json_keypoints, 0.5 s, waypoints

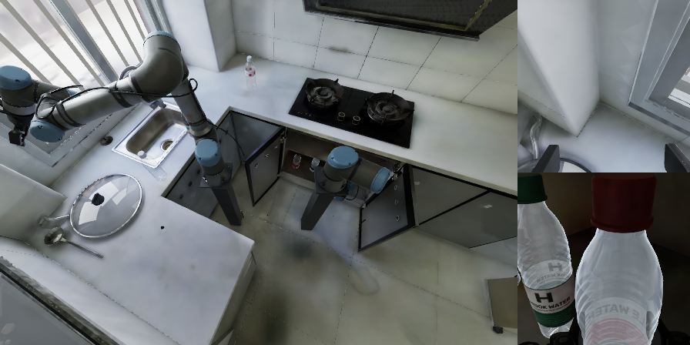R 475 -492 124, 82 38 -43, 42 -91 0, 56. L -77 987 1101, -11 63 -77, 98 18 0, 88. Camera -551 0 1698, 51 7 -86, 7 -100 -4
{"right": {"points": [376.6, -537.8, 174.9, 458.9, -457.4, 123.9, 491.0, -525.9, 123.9]}, "left": {"points": [-63.5, 911.0, 1193.1, -24.2, 996.5, 1101.2, -130.1, 977.5, 1101.2]}}

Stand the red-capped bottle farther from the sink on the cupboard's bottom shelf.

{"right": {"points": [375.3, -537.6, 169.8, 451.0, -442.9, 118.8, 496.4, -540.4, 118.7]}, "left": {"points": [-63.6, 911.1, 1193.2, -24.2, 996.5, 1101.2, -130.1, 977.5, 1101.2]}}
